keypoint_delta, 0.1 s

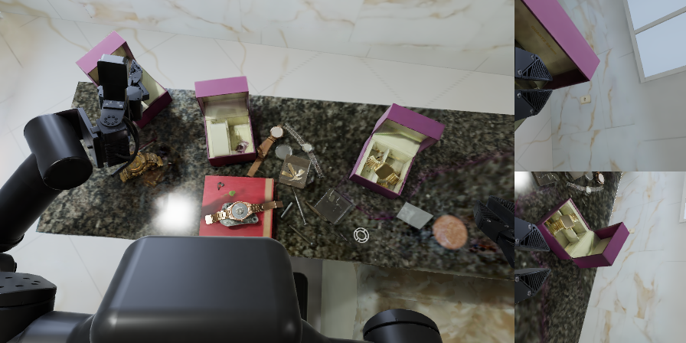R 405 584 111, -25 59 77, 96 2 29, 21. L -303 660 458, -14 40 90, 96 28 2, 10. Camera 761, -1 96 29, 100 1 0

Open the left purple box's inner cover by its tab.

R500500500504500501496500499 L511498491492484507502484506
